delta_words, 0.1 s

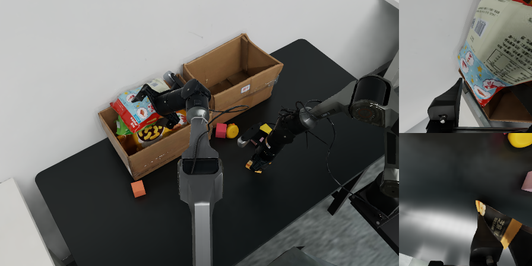R 189 1036 631, -19 98 9, 66 6 75, 27. L -160 877 723, -69 67 28, 62 75 -25, 98. Camera 1066, 0 81 59, 100 0 0

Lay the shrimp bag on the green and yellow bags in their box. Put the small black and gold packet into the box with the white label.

R right 6 up 27 near 2 tipaway 0 close 23 L right 17 up 16 near 8 tipaway 0 open 1
